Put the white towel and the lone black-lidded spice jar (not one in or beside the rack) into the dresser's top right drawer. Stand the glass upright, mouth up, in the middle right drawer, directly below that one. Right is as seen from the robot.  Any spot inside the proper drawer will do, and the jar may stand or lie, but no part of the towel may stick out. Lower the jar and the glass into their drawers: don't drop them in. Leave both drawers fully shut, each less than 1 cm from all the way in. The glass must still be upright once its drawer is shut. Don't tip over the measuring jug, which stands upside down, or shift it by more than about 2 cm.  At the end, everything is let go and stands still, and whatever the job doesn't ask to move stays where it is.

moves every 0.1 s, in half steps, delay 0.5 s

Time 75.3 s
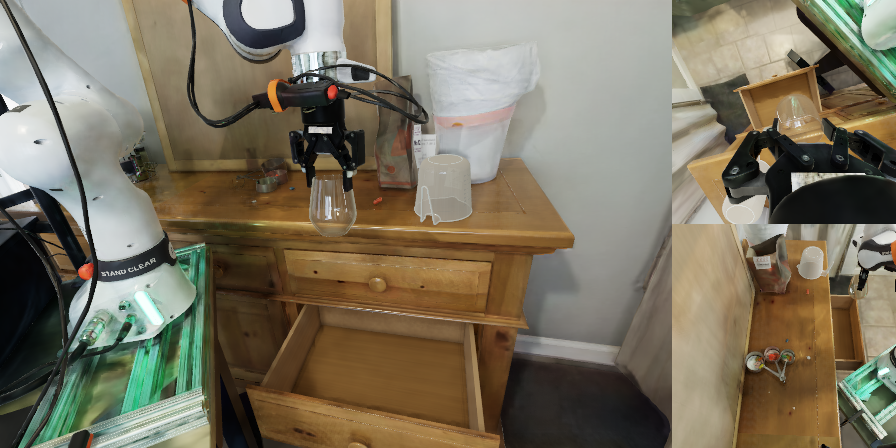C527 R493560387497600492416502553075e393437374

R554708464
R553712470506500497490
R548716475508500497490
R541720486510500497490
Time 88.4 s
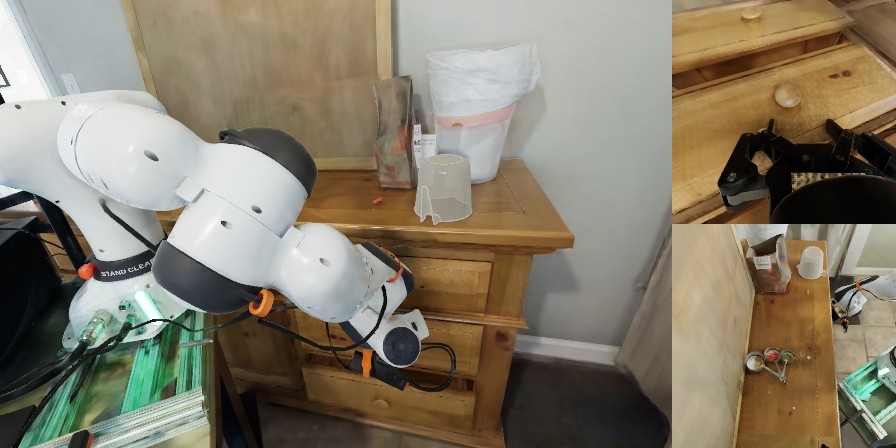C527 R515677422496563578411462526087e469539332

R501498506
R501498506
R501498506
R501498506
R501498506
R501498506
R495488487
R491478469
R479456434
R469436399
R459426380e465402421
R450422375e461394422
R444432393498494504500
R445442417498492504500
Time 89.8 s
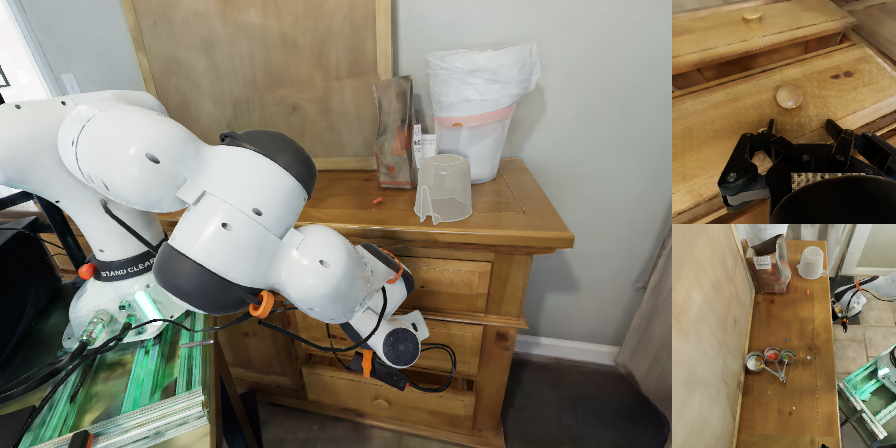C527 R515677422496563578411462526087e469539331

R450458445498492504500
R454470463501492506500
R459478470501492506500
R461482472501494506500
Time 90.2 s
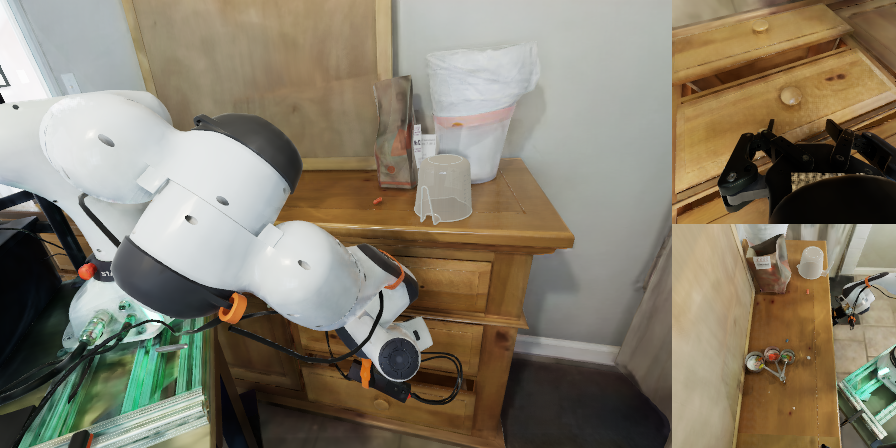C527 R515671410500563578411464529087e466533324

R465484470500494504500
R465484470500494504500
R471484471500494504500
R482484478
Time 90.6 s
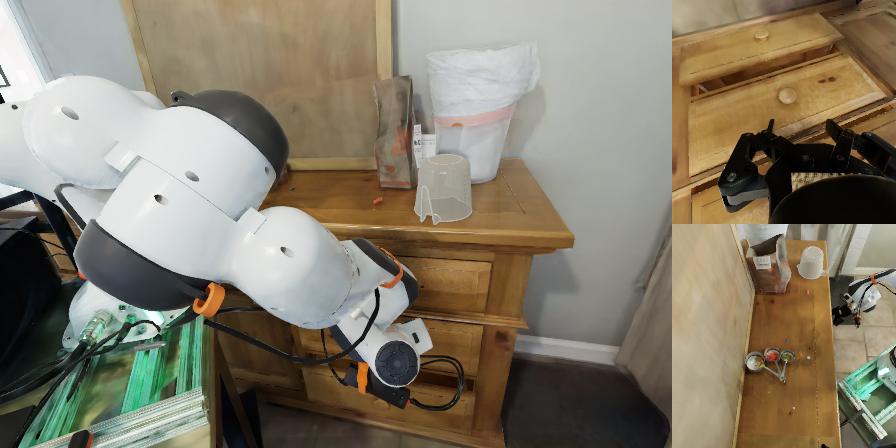C527 R513667405500563578411464529087e464527320

R493488487
R498494498
R500500504
R501506508
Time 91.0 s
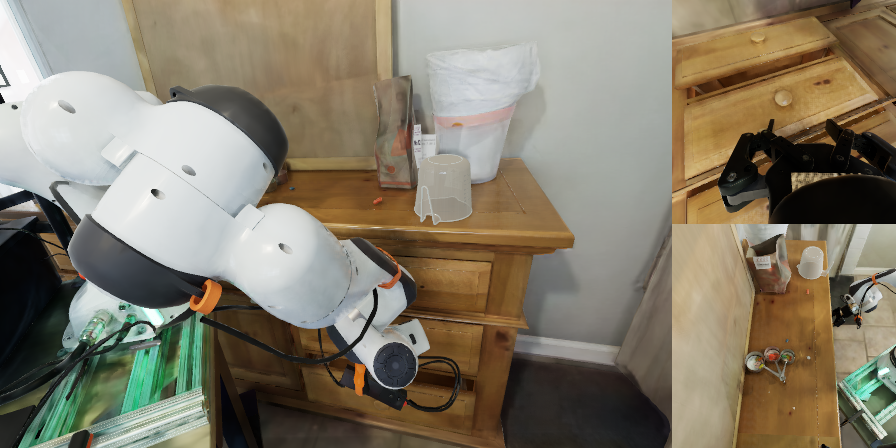C527 R511666404498563578411463527087e464526320

R503506506
R506508503
R506508503
R506508503
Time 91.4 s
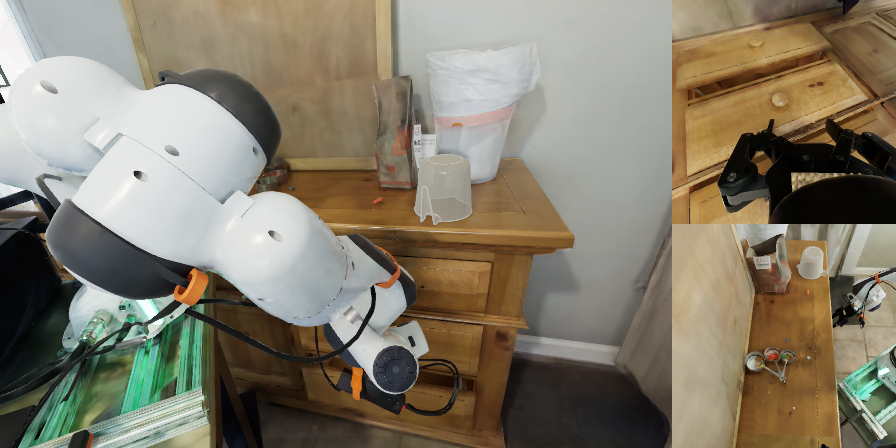C527 R508664400496563578411462526087e463523319

R506508503
R506508503
R506506503
R506506501
R506504501
R504502500
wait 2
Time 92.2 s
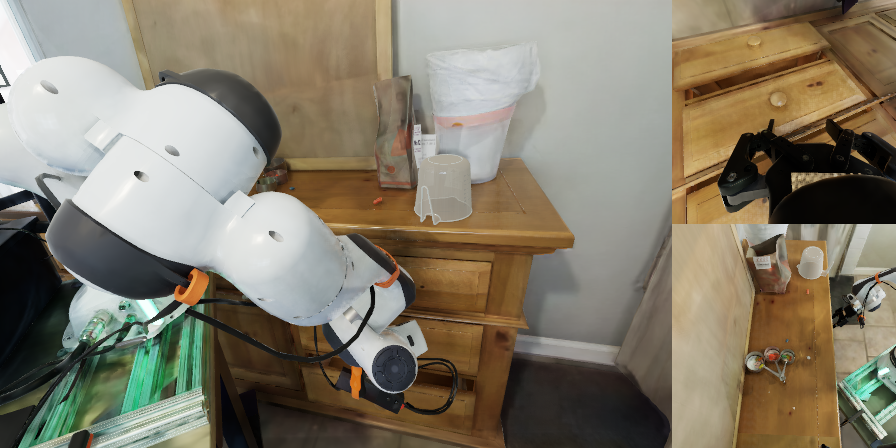C527 R508664401495563578411462525087e463523319

hold
hold
hold
hold
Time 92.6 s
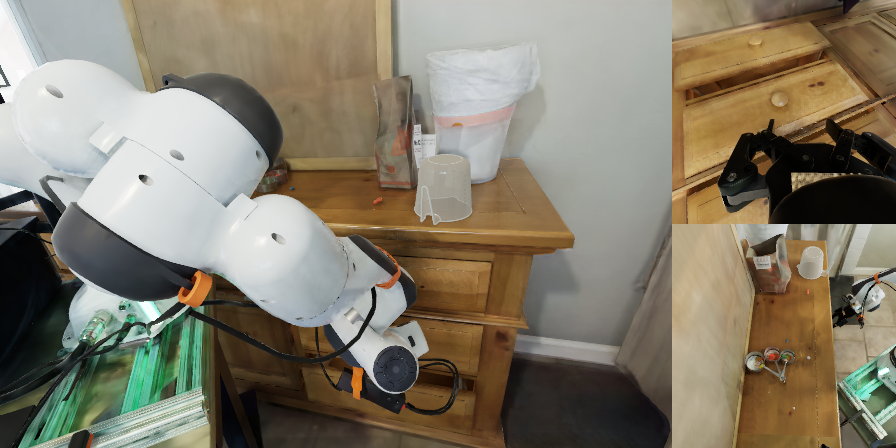C527 R509665401495563578411462525087e463524319

hold
hold
hold
hold
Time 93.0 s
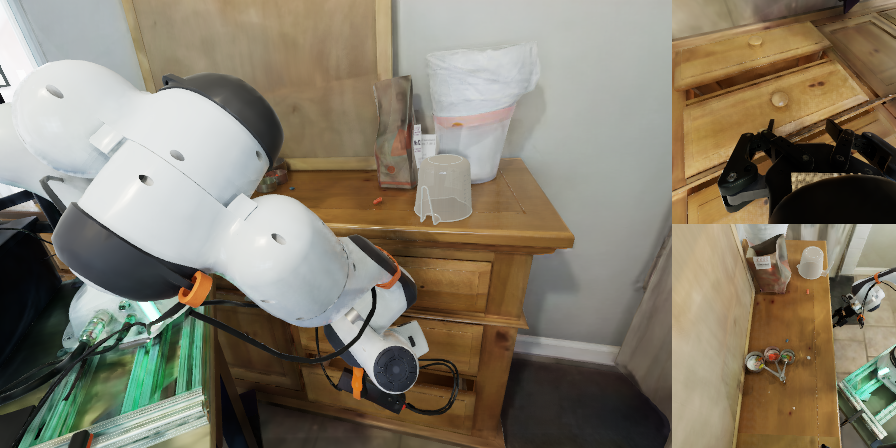C527 R509665401495563578411462525087e463524319

hold
hold
hold
hold
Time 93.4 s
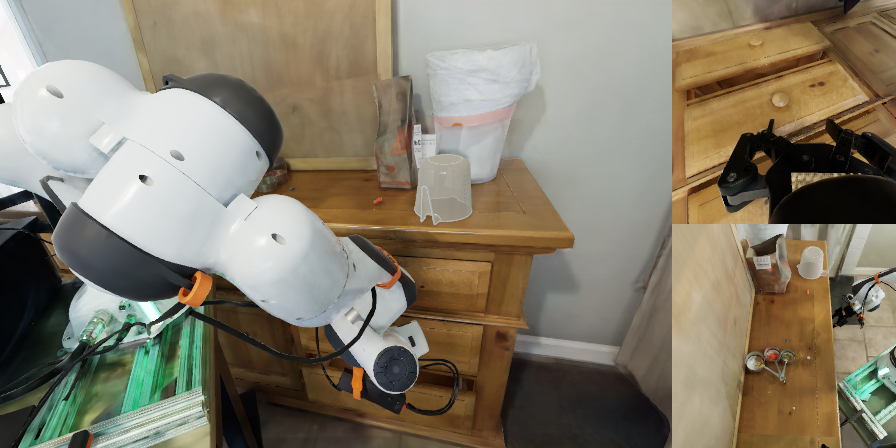C527 R509665401496563578411462526087e463524319

done
